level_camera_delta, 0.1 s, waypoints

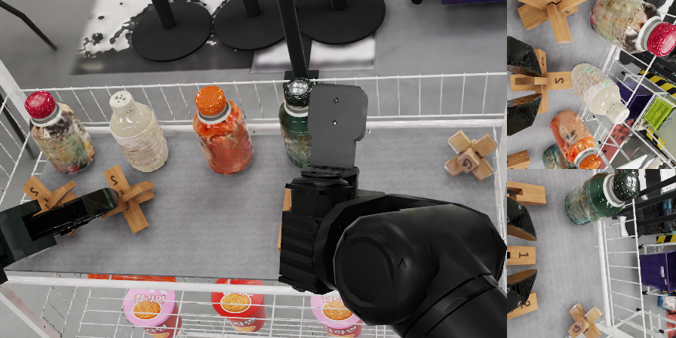R -2 671 437, 16 76 62, 97 0 -25, 36. L -321 666 472, 46 59 66, 83 -55 -9, 21. Camera 733, -16 79 59, 98 19 0

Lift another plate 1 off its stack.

R500501499500500500499 L500500500500500500508
